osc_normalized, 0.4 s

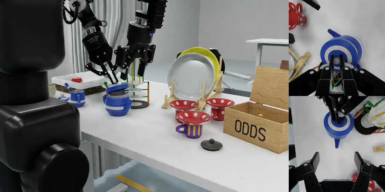R 305 -59 139, 0 26 -97, 100 0 0, 75. L 307 27 117, 12 -49 -86, -70 58 -42, 13. Camera -315 -654 304, 73 64 -26, 66 -75 0

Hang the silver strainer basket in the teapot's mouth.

[0.000, 0.000, 0.000, 0.000, 0.002, 0.001, -0.75, -0.010, -0.058, -0.055, 0.348, -0.038, -0.001, 0.85]
